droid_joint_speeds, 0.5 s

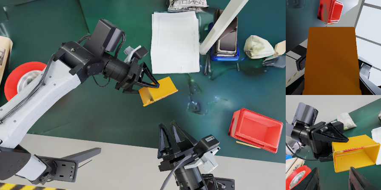R joints 70 40 33 0 43 36, 198 -101 306, 89 45 -8, 35 -78 -53, 36. L joints -30 112 101 -49 62 -47, 311 -45 251, -25 -88 -40, 14 -45 88, 53. Camera 176 -39 750, 21 2 -98, 11 -99 0

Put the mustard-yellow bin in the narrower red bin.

[0.00, 0.00, 0.00, 0.00, 0.00, 0.00, 0.62, -0.06, 0.07, 0.13, -0.03, 0.04, -0.22, 0.87]
